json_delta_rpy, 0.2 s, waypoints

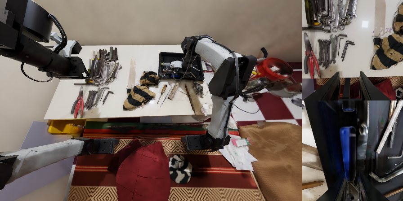R 467 -243 46, 2 0 -100, 99 -12 2, 19. L 296 277 264, 33 0 -94, -1 -100 0, 30. Camera 55 4 562, 37 -3 -93, -3 -100 1

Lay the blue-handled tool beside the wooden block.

{"right": {"position": {"x": -4.1, "y": -3.0, "z": -15.2}, "rotation": {"roll": -0.4, "pitch": 1.9, "yaw": -0.1}}, "left": {"position": {"x": -0.1, "y": 0.1, "z": 0.2}, "rotation": {"roll": 0.1, "pitch": 0.0, "yaw": 0.1}, "grip": 0.31}}
